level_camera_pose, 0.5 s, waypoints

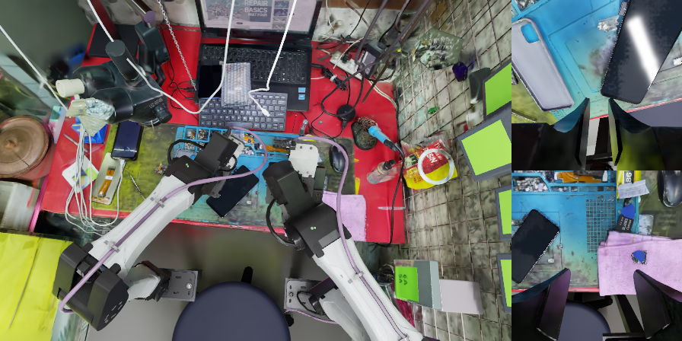R 99 710 175, 10 75 66, 99 -4 -10, 72. L -112 793 205, 6 94 34, 86 12 -49, 21. Camera 885, 1 96 29, 100 -1 0
R525677294510575566599496490072 L472698301506594534586512451021

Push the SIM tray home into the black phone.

R513685295514566574599498483064 L481709314522594528579500439010
